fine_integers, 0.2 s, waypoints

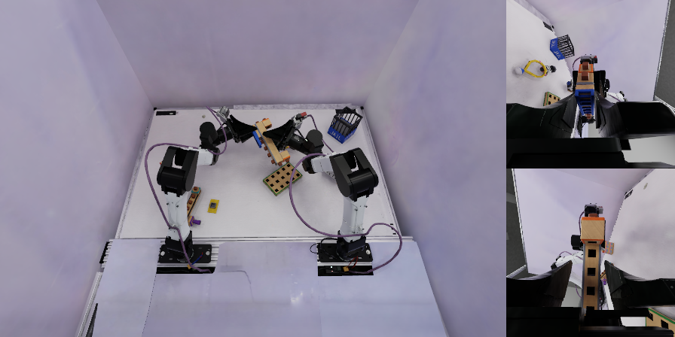R 417 -14 205, 47 87 13, 24 2 -97, 68. L 454 37 204, 42 -90 12, -23 2 97, 31. Camera -178 27 953, 51 1 -86, 0 -100 -2
41724,-1444,20503,-14484,2107,-5723,6815,45365,3726,20416,14593,1799,5204,3116

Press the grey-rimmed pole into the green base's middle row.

41940,-1447,19921,-14673,2312,-5647,6760,45362,3727,20434,14578,1778,5224,0
